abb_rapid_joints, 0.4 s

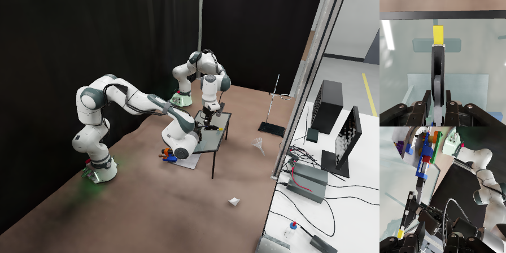R joints 13 12 1 -118 79 99 111, 491 -156 346, -21 95 -23, -51 9 86, 34. L joints -20 52 -55 -61 41 95 -74, 495 -24 261, -1 1 -100, 16 -99 -1, 25. Camera 954 -1103 1122, -39 70 -60, 88 48 0
T_ROB_R: MoveAbsJ [12.6,12.1,0.8,-117.8,79.4,98.9,111.0], vmax, fine, tool0;
T_ROB_R: g_MoveTo 34.2;
T_ROB_L: MoveAbsJ [-19.6,52.3,-54.8,-61.1,40.6,94.6,-74.4], vmax, fine, tool0;
T_ROB_L: g_MoveTo 24.6;

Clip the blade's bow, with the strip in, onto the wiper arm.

T_ROB_R: g_MoveTo 33.7;
T_ROB_L: MoveAbsJ [-21.9,51.6,-54.7,-55.9,40.7,90.1,-73.6], vmax, fine, tool0;
T_ROB_L: g_MoveTo 41.6;
